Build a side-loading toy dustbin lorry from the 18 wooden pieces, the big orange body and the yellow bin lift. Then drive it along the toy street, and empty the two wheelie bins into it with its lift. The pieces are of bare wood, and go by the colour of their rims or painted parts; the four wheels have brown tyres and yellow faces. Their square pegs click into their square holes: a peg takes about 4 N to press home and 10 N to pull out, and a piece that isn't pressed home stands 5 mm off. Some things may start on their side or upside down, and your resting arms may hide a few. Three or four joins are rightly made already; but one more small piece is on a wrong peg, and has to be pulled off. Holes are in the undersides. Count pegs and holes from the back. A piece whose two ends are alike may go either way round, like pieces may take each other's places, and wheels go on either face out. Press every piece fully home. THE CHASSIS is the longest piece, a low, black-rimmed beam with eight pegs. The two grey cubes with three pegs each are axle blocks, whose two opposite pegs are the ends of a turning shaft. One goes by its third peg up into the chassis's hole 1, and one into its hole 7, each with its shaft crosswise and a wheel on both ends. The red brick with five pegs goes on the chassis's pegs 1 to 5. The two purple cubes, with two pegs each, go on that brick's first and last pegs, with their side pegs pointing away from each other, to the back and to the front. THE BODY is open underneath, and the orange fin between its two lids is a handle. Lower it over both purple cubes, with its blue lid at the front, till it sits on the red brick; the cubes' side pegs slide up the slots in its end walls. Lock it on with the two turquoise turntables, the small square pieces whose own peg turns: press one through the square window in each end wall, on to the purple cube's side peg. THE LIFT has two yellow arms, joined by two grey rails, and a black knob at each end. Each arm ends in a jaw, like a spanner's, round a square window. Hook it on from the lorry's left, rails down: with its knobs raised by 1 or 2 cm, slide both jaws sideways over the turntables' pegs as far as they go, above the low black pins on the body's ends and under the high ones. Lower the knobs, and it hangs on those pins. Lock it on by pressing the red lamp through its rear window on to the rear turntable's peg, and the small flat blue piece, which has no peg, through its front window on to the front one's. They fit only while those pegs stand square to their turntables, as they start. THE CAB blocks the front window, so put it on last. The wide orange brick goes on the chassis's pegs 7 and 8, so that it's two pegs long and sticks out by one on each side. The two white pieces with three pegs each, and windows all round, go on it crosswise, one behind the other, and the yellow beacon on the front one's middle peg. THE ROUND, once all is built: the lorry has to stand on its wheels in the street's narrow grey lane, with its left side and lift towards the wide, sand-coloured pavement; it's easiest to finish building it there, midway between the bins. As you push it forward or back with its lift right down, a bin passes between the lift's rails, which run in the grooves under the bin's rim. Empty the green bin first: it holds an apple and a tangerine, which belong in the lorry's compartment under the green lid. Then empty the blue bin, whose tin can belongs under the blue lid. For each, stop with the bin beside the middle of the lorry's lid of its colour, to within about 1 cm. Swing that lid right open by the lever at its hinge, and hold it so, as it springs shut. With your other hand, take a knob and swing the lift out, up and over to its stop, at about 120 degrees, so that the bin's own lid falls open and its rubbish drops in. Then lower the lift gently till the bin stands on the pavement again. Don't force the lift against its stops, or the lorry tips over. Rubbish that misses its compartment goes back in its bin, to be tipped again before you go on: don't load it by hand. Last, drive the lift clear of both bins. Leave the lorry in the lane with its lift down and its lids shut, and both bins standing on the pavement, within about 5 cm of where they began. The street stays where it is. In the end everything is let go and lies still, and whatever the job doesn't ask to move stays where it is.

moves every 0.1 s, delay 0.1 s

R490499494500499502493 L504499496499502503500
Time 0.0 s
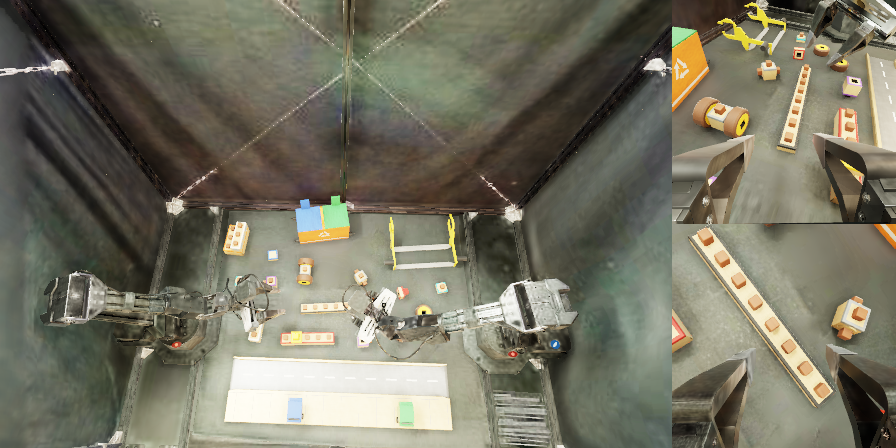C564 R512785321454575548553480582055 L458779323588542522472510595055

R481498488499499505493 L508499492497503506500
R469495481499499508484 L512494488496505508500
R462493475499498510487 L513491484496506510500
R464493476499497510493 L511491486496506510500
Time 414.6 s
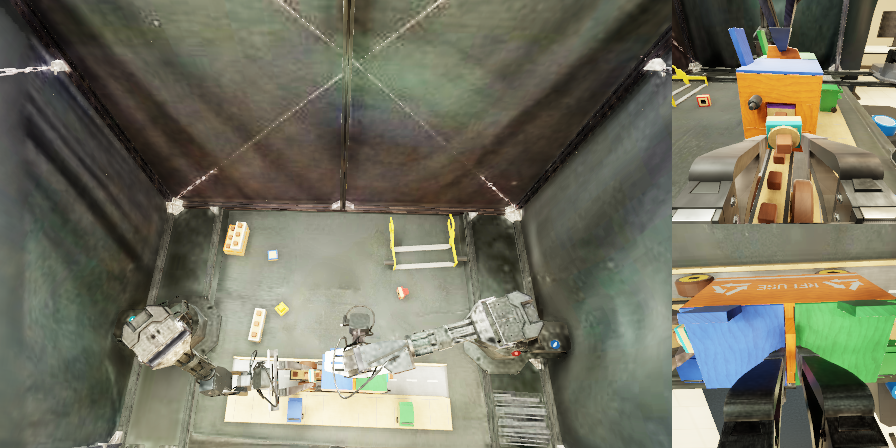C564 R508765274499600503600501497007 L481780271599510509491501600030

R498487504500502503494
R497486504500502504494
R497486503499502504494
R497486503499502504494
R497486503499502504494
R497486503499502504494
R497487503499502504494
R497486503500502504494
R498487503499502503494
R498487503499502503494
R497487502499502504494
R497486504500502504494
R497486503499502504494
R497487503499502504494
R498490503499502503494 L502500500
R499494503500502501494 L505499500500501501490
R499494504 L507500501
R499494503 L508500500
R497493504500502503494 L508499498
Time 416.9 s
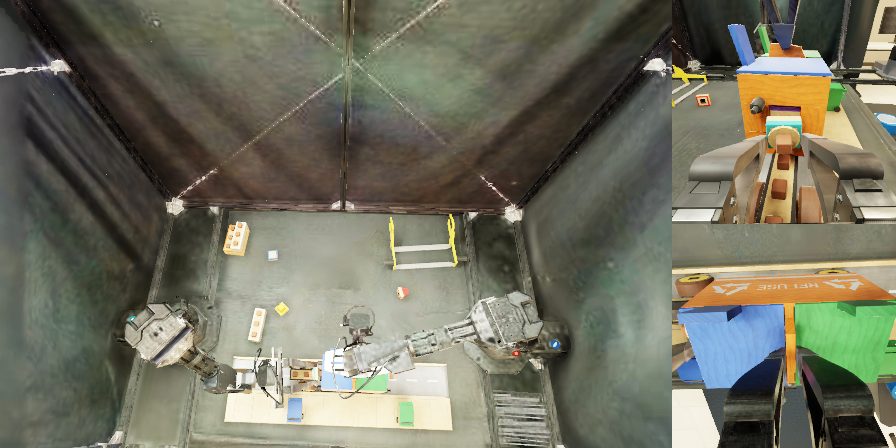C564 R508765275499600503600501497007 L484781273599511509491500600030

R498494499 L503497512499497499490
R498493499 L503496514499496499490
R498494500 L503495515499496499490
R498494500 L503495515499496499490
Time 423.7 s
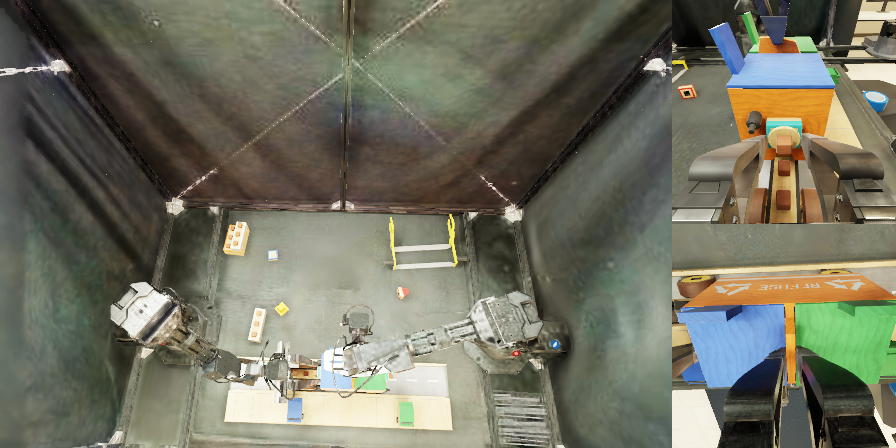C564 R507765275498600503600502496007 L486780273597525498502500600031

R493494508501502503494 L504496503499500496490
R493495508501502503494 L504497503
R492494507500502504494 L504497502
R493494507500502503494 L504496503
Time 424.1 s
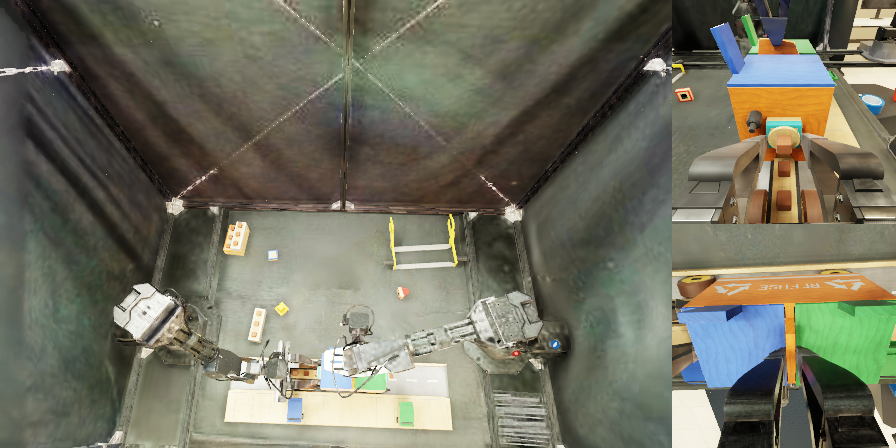C564 R507765275498600503600502496007 L486780273597523497503500600031

R493494507500502503494 L504496503
R493494508500502504494 L504497503
R492494508500502504494 L504496503
R492493508500502504494 L504496503
R493494507501502503494 L504497503
R493493508500502504494 L504497502
R493494507500502503494 L504496502
R492494508500502503494 L504497502
R493494507500502503494 L504497502
R493494507500502504494 L504496502
R493493507500502504494 L505497503
R492494508500502503494 L504496503
R495495505 L503498501500499499490
R498495502500501502494 L501498498
R500497501 L501500498500500500490
R501497501500500500494 L499501497
R504497499 L498503495500502501490
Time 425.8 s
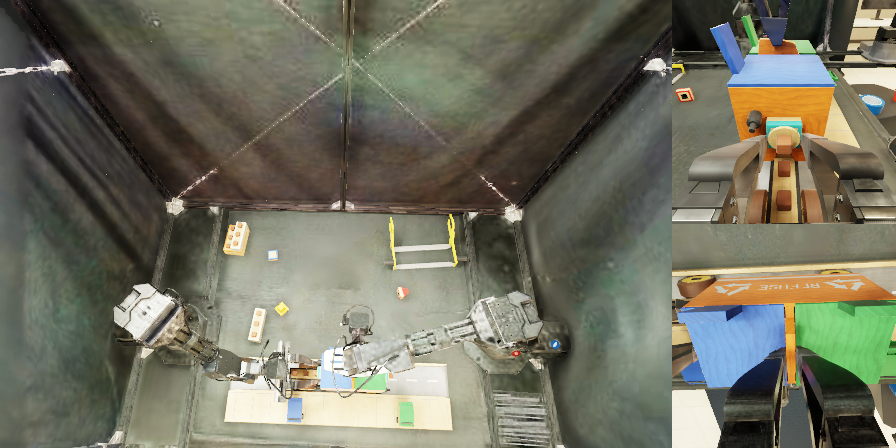C564 R507765275498600503600502496007 L486780273597523497503500600031

R506497499500500498494 L499502496
R508497497 L499502497
R507497497 L499502497
R505497498 L498502497
R506498498 L498502497
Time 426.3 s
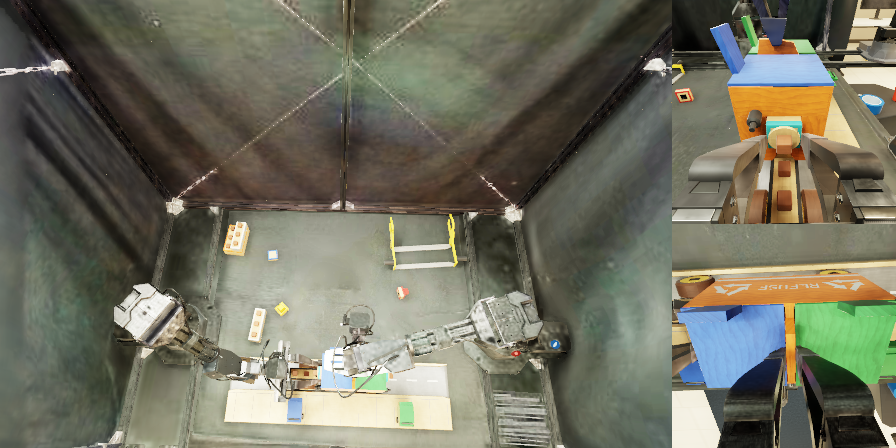C564 R508765275498600504600502496007 L487780273597523497503500600031

R505498498 L498502497
R505497498 L498502496
R505498498 L499501496
R505497498 L498502497
R505497498 L498501497
R505498498 L498502497
R505497498 L498502496
R500494501500501501494 L502498497499500499490
R496493506500501503494 L505493498499499498490
R495493506500502503540 L503496498499500498516
R496492505500502503540 L503496498499500498516
R496493504500501503530 L503496498499500498514
R496492504500501503510 L503497498
R497493503 L502498498
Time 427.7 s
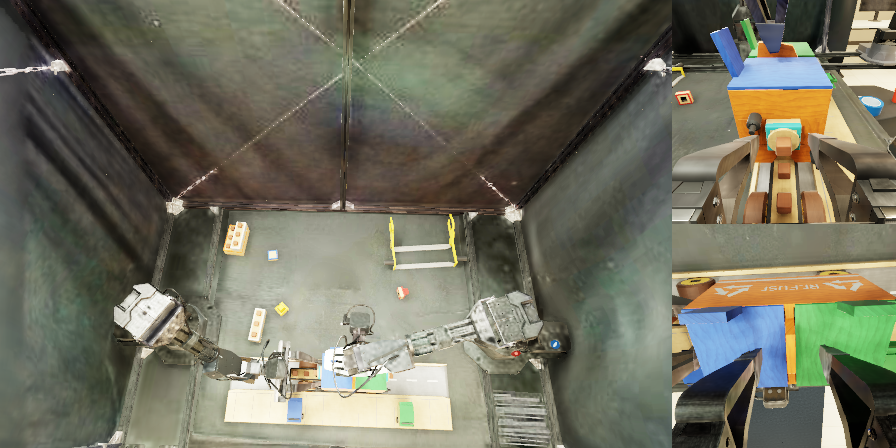C564 R508765275498600504600502495045 L487780273597522497503500600046

R496493503 L503497498
R497492503 L503498499
R497493503 L502498498
R496492504 L503496497
R496493504 L503497498
R496493503 L503497497
R496493504 L503497497
R497481502 L490496498
R497469500499499502500 L477494497500500500500
R497458499 L469495502498499502500
R497454499 L469496507495497504500
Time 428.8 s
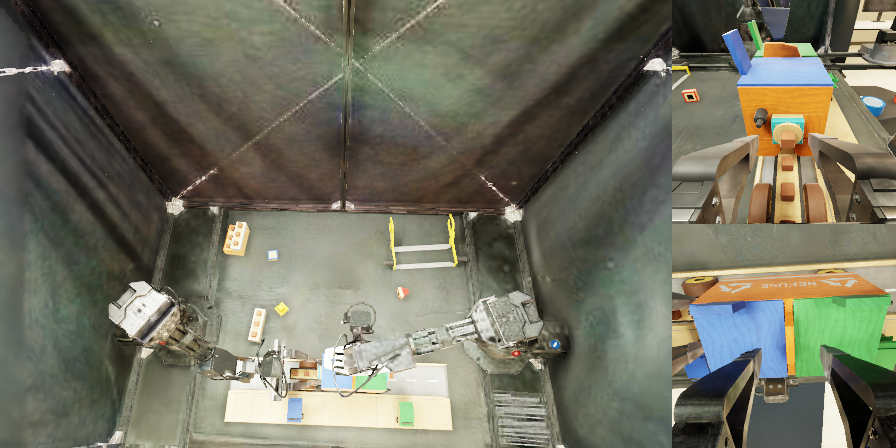C564 R508758275498600504600502495046 L481778274597523498502501600046

R506465511501500502500 L478499516493494506500
R516477522 L485502520492493508500
R521481531502499502500 L490504522492492508500
R524489536502500501500 L492504522492491508500
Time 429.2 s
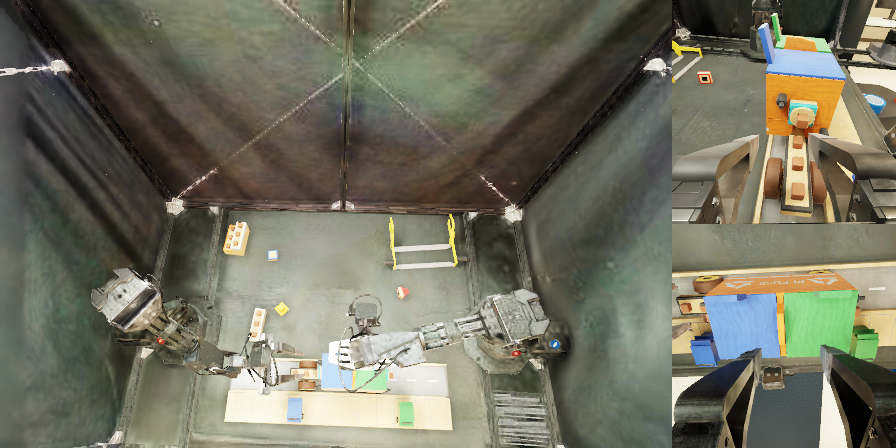C564 R512748280497600505600503496046 L475778281595530503493510599046

R526497535503500500500 L493504522492491508500
R527500535503500500500 L493504522492491508500
R519501525 L495505517494494506500
R518500525502499500494 L494505516494494506500
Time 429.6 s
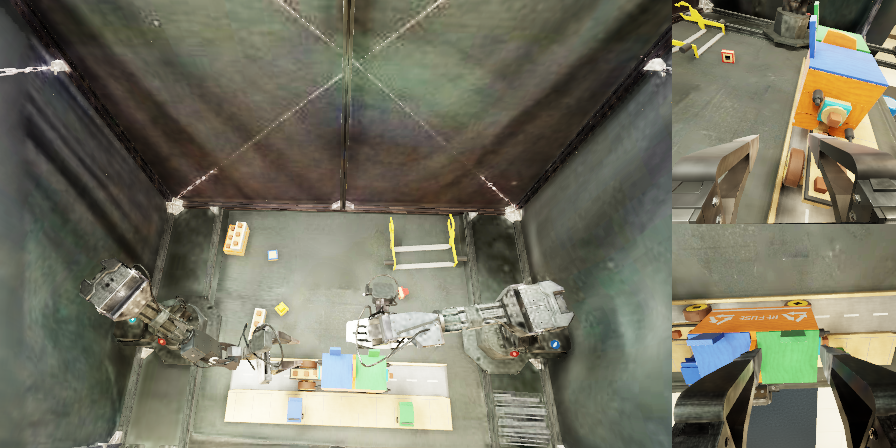C564 R522747291498600508600502495046 L472779288592539510482518597046

R521502528502499500494 L494505517493493507500
R525501532503499500500 L492506520492492508500
R518501526 L495505514495495506500
R518502524 L496503514494495506500
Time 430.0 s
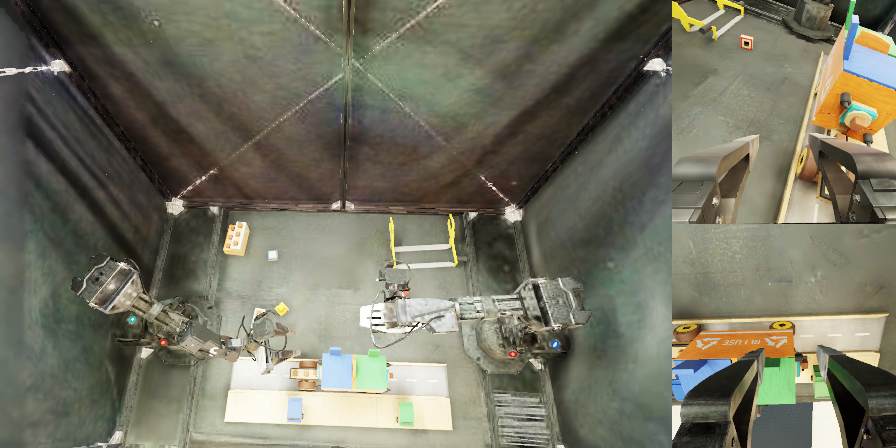C564 R530747300498599511600502497040 L470779295588546514473524593046

R521503527502499500500 L496502515493494506500
R524502533503499500500 L495503519492492507500
R518502525 L498501513494494505500
R518503525 L498501513493494505500
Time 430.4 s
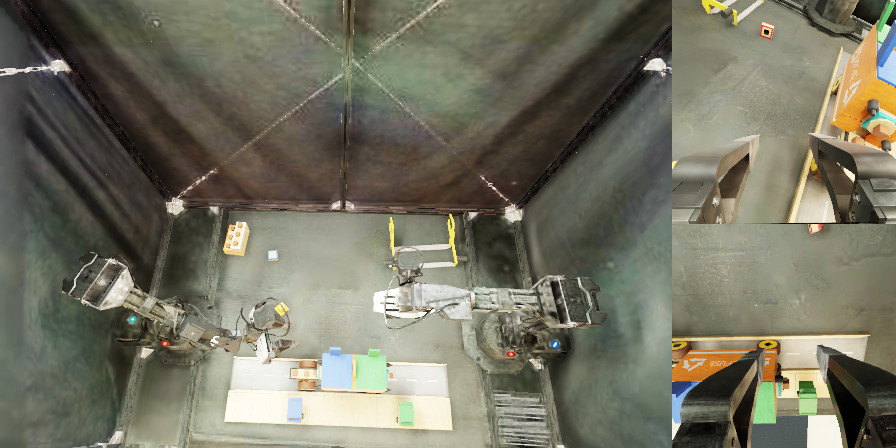C564 R538746310498599513600502498040 L468781301583554517464529589046

R520503528502499500500 L498500514492494505500
R524502533503500500500 L499499518491492506500
R518503525 L500499513493494504500
R517504525502499499494 L501498512492493504500
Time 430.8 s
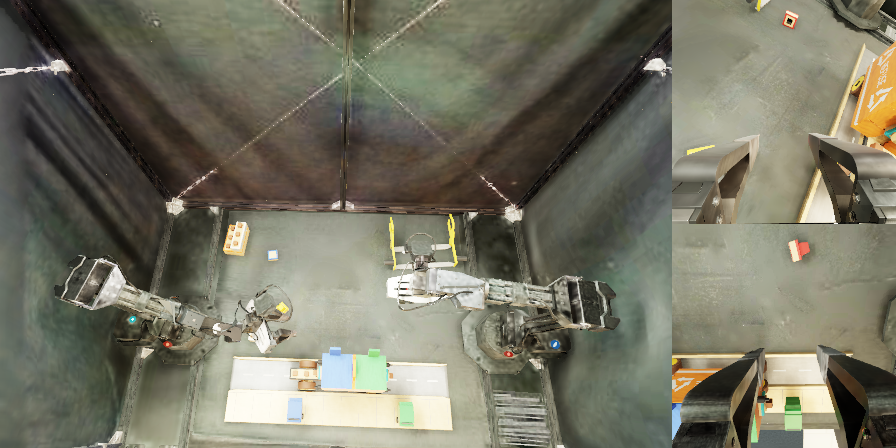C564 R546746319498599516600503498040 L465782307577561519454532583046

R521504528502499499494 L499499514492493505500
R525503533503500499500 L499499518491492506500
R518503526 L501497513492493503500
R517504525502499499500 L502497512491493503500
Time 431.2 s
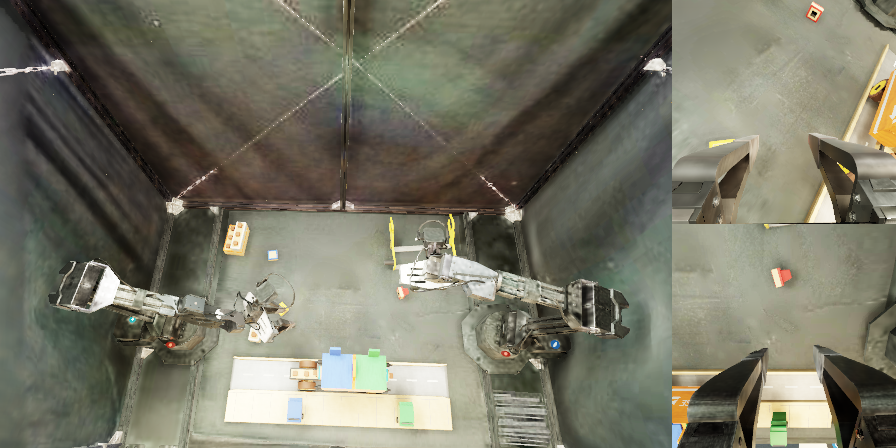C564 R554746328498598518600502499035 L463783314570568520445534576046

R520504528 L502497514490493504500
R525504534502500499500 L501497519489490504500
R518504527 L502496514490491502500
R517504525502500499495 L503497514491492502500
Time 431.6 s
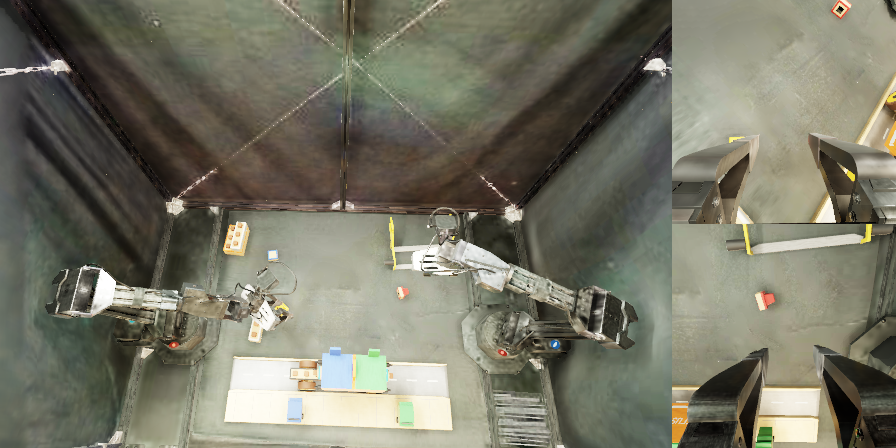C564 R562746337498598520600502499035 L460784319563575519437536569046

R520504528502499499495 L502497516491492503500
R525505534 L500499522491490505500
R518504526501500499500 L503499516493492504500
R518504525 L502499514492492504500
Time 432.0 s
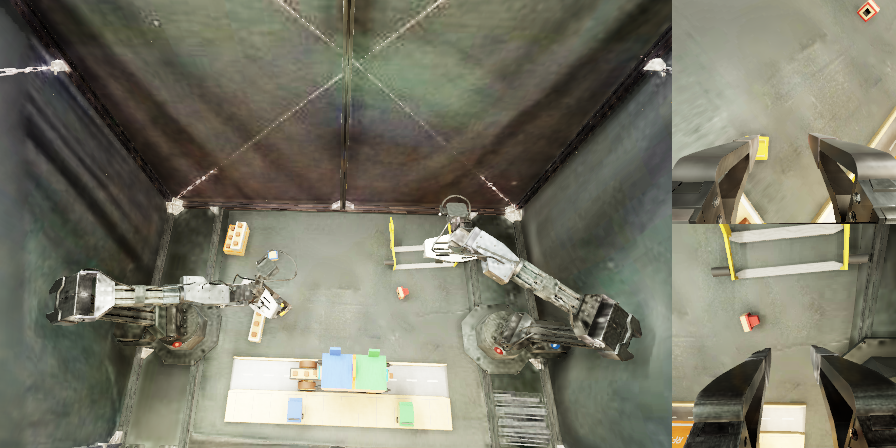C564 R571746346498597523600502500030 L458784325556581517429537560046

R520504527501498500500 L501499517492493504500
R525504533502500500500 L501498522492491505500
R518504527 L502498517494493503500
R516504526501500500495 L503497516494494503500
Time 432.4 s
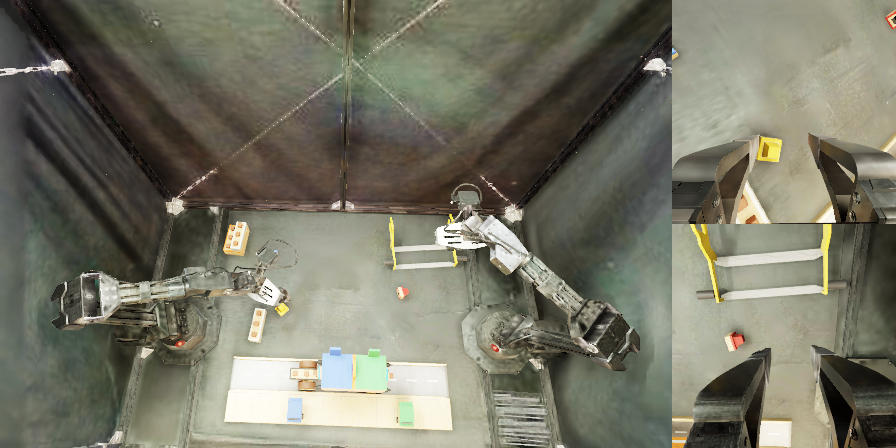C564 R579746355498597526600501501030 L456785331549586514421536550046

R518504529501499500495 L502498519493493504500
R523504536501500500500 L500499524493491505500
R518503529 L502498518495493504500
R515512526501500501500 L502498518495494504500
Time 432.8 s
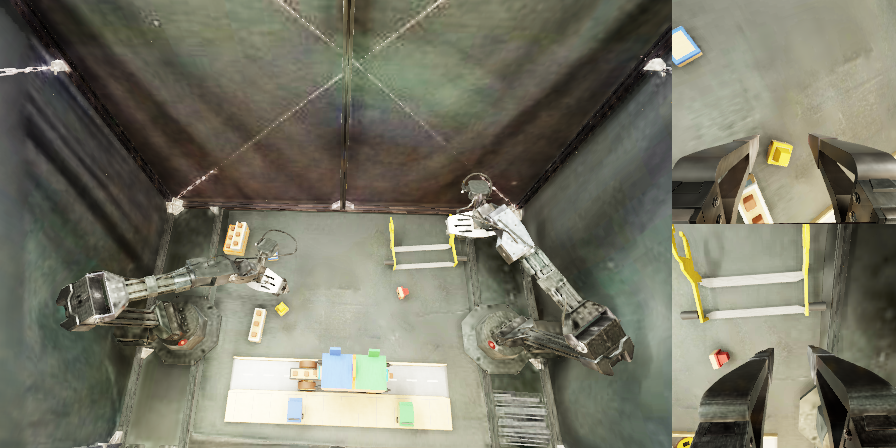C564 R587747363499596527600500502026 L454785337542590511415534540046

R514520526 L501499520493493504500
R519529527501499500500 L499499525492492505500
R515524519 L501498520495494503500
R507529512 L502498518495494503505
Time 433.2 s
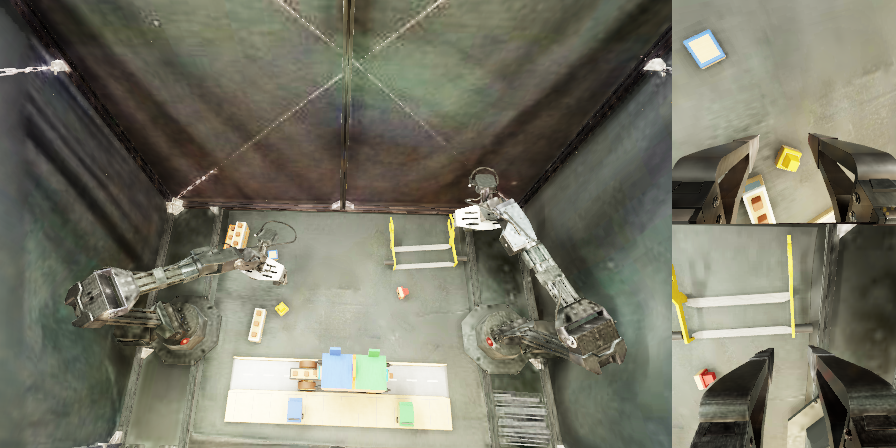C564 R593753371498596529600501504026 L452786342534594506410531530046

R502538507 L501499520494493504505
R500545505 L499500525493491506500
R501535504 L501499521495493504500
R501535504 L501499520495494504500
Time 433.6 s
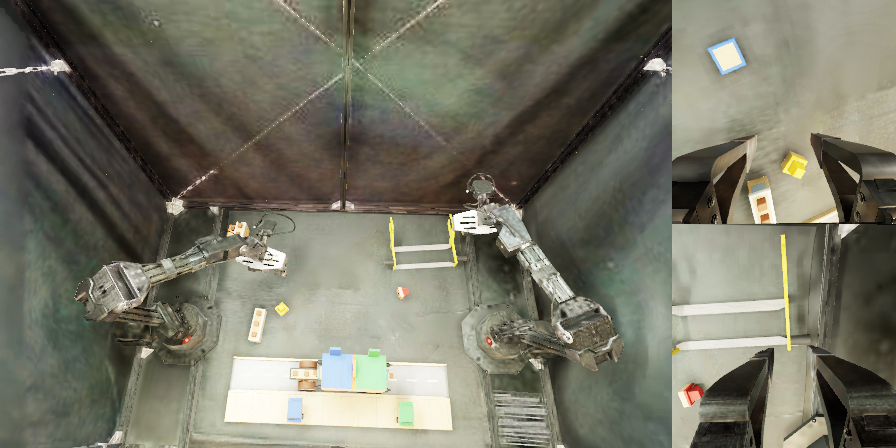C564 R593764372498596529600501504026 L450787348527596501406526521050

R501541502 L501499522494493504500
R501547502 L499499525493491505500
R501536502 L500500519495493504500
R501534504 L499499524494492505500
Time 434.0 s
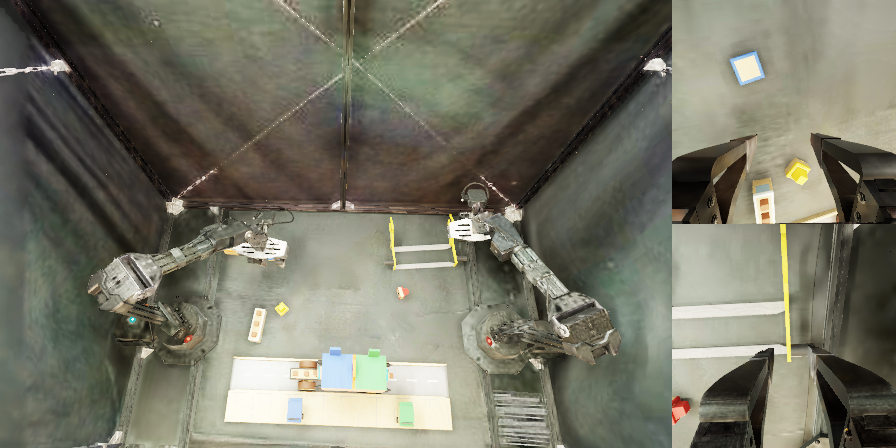C564 R594776372497596529600501505026 L448787354520598495403521512050

R500540504 L498500529492490507500
R500532503 L498498525494491505500
R500528505 L496499527493490506500
R500527506 L496499529491489507500
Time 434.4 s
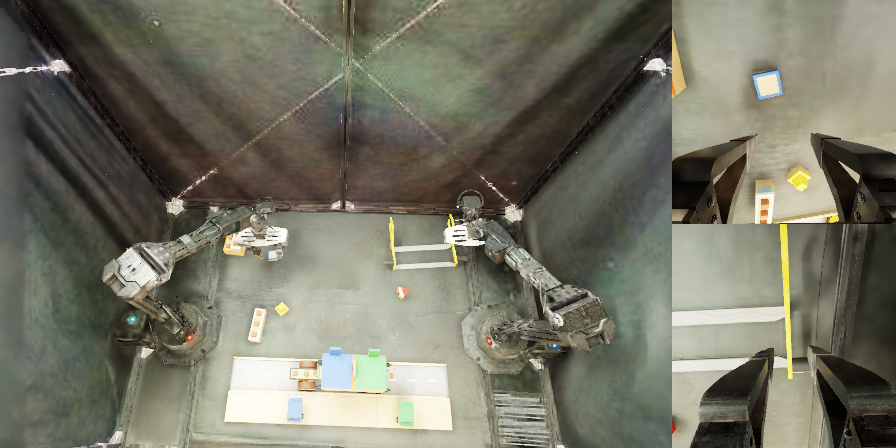C564 R593786372497596529600501505026 L446787361513598488401513500050

R501522504 L497500525493491506500
R501514502 L498502524495492505500
R502508501 L500503521495493505500
R502506501 L500503519495494504500
